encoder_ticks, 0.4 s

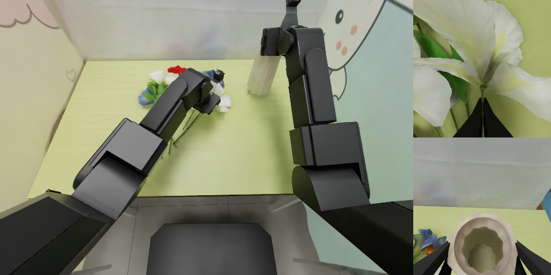R joints -33 2 5 -81 -5 -2 55, 745 -182 209, 85 5 -52, 6 -100 -1, 63. L joints 34 -2 -32 65 20 -10 -78, 625 20 30, 21 -18 -96, -62 -78 1, 1. Torso joints 60. Base. Camera 218 25 547, 49 -1 -87, -1 -100 0
1668,2076,2108,1128,1993,2025,2676,63,2437,2031,1681,2785,2273,1930,1163,1,60,0,0,2048

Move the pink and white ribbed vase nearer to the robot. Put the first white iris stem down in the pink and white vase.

1785,2117,2097,947,1947,2059,2734,22,2407,1987,1692,2931,2293,1949,1251,0,60,0,0,2048
